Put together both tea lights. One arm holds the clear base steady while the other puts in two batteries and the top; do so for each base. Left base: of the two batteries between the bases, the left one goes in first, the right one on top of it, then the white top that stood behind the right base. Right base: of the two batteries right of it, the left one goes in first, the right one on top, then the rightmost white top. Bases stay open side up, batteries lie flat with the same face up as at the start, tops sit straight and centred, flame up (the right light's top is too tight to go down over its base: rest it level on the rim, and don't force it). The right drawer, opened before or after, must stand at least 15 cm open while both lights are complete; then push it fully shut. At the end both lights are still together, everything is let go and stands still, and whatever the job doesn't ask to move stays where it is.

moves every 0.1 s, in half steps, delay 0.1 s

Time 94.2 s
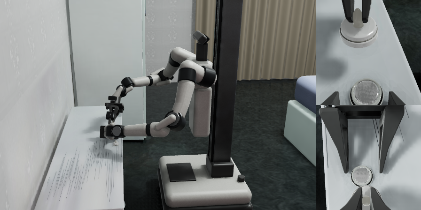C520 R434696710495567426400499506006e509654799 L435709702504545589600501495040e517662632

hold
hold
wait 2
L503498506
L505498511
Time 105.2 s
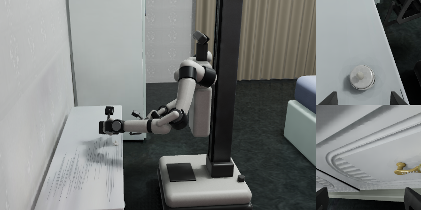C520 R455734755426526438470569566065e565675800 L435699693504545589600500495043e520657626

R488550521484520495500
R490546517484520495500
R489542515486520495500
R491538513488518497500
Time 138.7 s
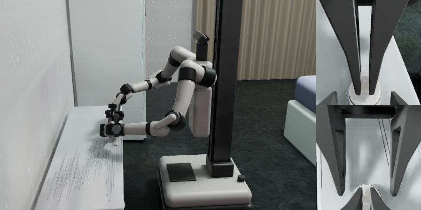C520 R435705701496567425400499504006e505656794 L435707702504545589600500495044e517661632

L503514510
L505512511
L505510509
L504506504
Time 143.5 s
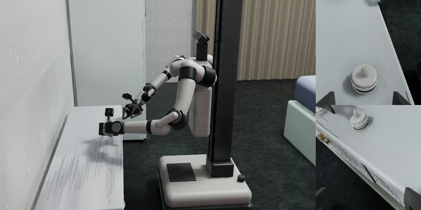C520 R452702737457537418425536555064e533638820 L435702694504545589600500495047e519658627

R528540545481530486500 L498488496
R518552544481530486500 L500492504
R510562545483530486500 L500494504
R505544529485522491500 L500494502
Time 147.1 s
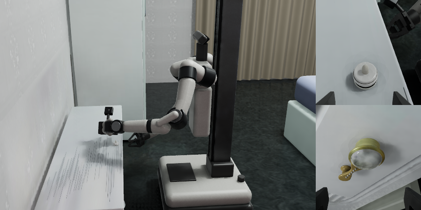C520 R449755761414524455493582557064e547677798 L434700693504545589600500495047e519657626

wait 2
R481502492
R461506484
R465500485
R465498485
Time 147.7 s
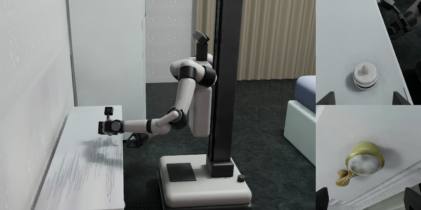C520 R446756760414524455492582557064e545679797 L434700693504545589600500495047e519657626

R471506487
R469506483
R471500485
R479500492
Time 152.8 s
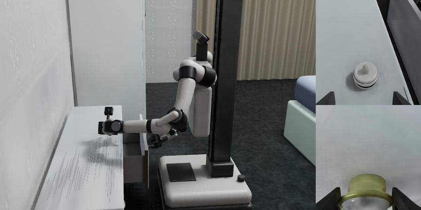C520 R477758760413524456493581558043e562673802 L434700693504545589600500495047e519657626

hold
hold
R502498498
hold
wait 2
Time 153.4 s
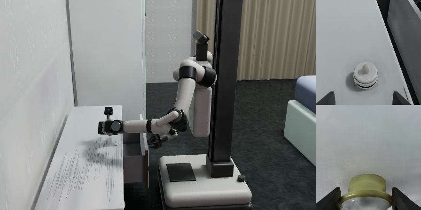C520 R478758760414524456492581558043e562673802 L434700693504545589600500495047e519657626

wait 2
R490498499
R478498498
R462498496
R450498495
R434496494
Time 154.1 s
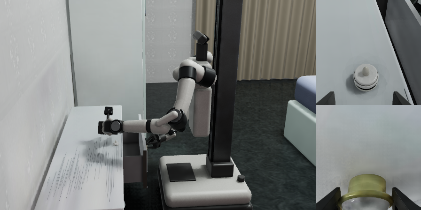C520 R474758760414523454492582557043e560674802 L434700693505545589600500495047e519657627

R426496493
R418496493
R416496493
R434496496
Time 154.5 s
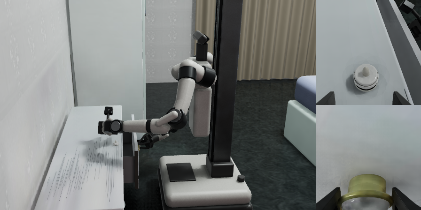C520 R460758758414523454492582557043e554677798 L434700693505545589600500495047e519657627

R436496496
R428498496
R434496496
R442496497
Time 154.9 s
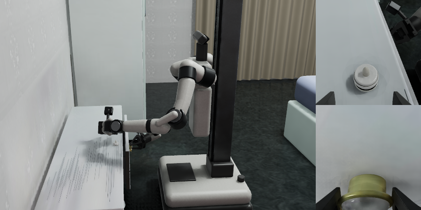C520 R448758757414523454492582557043e547680795 L434700693505545589600500495048e519657627

R446496499
R448496497
R456496498
R462496499
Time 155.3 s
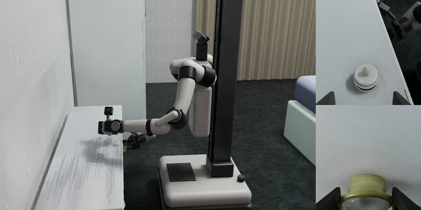C520 R442758756414523454492582557043e542682792 L434700693505545589600500495048e519657627

R466496499
R472496500
R478496500
R480496500
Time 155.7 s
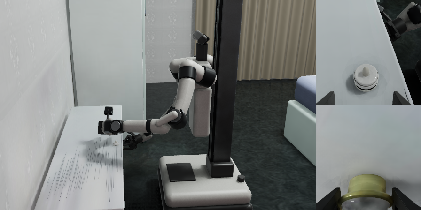C520 R437758755414523454492582557043e538682790 L434700693505545589600500495048e519657627

R478496500
R476496500
R478496500
R484496501
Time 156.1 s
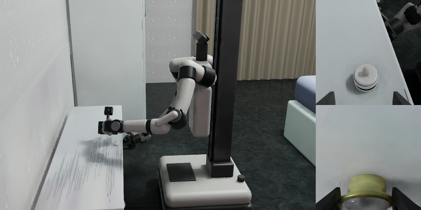C520 R435758755414523454492582557043e537682789 L434700693505545589600500495048e519657627

R488496503
R488496503
R488496503
R488496503
R488496503
R488496503
R488496503
R488496503
R488496503
R488496503
R488496503
R488496503
R488496503500504500518
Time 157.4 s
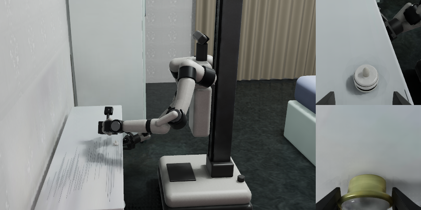C520 R435759755414523454492582557043e536683789 L434700694505545589600500495048e518657627

R488496503500502500518
R490496505502502500513
R493498511
R495498512
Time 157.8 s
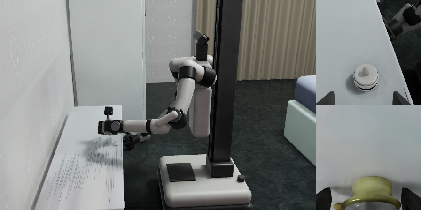C520 R434758753414523454492582556059e536683788 L434700693505545589600500495048e519657627

R497498508
R497496506
R521492514
R540488520
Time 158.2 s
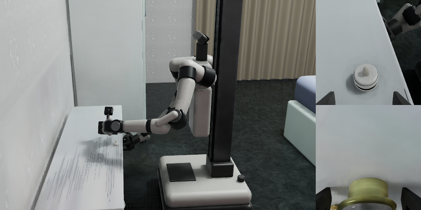C520 R434758754414524454492582557059e536683789 L434700693505545589600500495048e519657627

R545496518
R549508510
R542502504
R536498503
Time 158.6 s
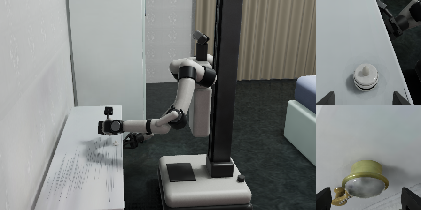C520 R440757758414524455492581558059e541681793 L434700693505545589600500495048e519657627

R532500505
R526500502
R520500502
R520500502
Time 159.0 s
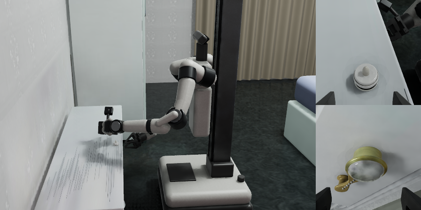C520 R444757759414524455492581558059e544680795 L434700693505545589600500495048e519657627

R522498500
R522498500
R520500500
R514500501
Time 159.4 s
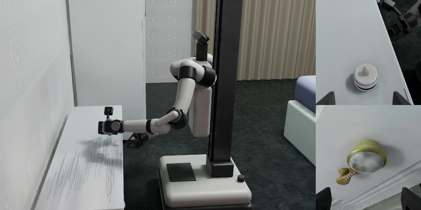C520 R448757759414524455492581558059e546679796 L434700693505545589600500495048e519657627

R510498499
R506496497
R504496496
R506498497
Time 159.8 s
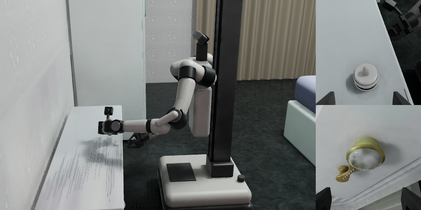C520 R448757760414524455492581558059e547679797 L434700693505545589600500495048e519657627

R506498497
R504498498
hold
hold
hold
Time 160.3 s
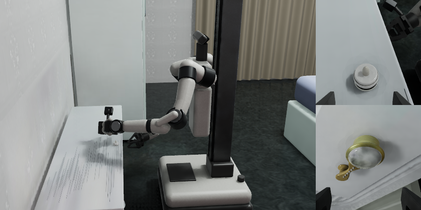C520 R449757760414524455493581558059e547679797 L434700693505545589600500495048e519657627

hold
hold
hold
hold
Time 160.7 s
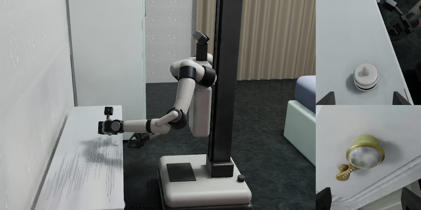C520 R448757760414524455493581558059e547679797 L434700693505545589600500495048e519657627

hold
hold
hold
hold
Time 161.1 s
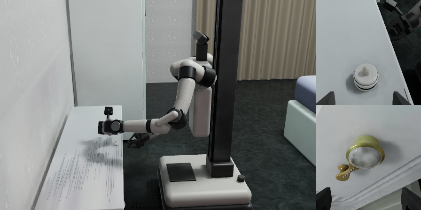C520 R448757760414524455493581558059e547679797 L434700693505545589600500495048e519657627

hold
hold
hold
hold
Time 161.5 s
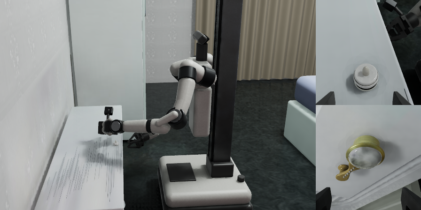C520 R448757760414524455493581558059e547679797 L434700693505545589600500495048e519657627

done
